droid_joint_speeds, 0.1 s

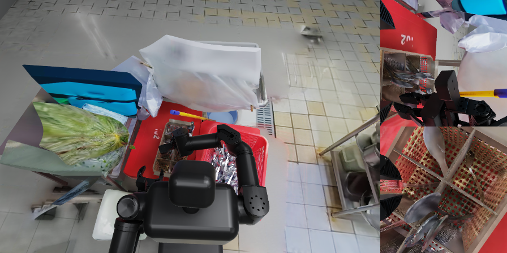R joints -86 -1 107 -90 -26 63 52, 392 81 139, 1 0 -100, 92 39 1, 21. L joints 71 8 6 -148 7 -1 -5, 262 222 251, 95 -16 -28, -16 -99 2, 94. Camera -113 2 1386, 50 2 -87, 4 -100 0

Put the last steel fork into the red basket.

[0.55, 0.00, -0.12, 0.28, 0.75, -0.09, 0.24, 0.78, 0.00, 0.00, 0.00, 0.00, 0.00, 0.00, 0.00, 0.00]
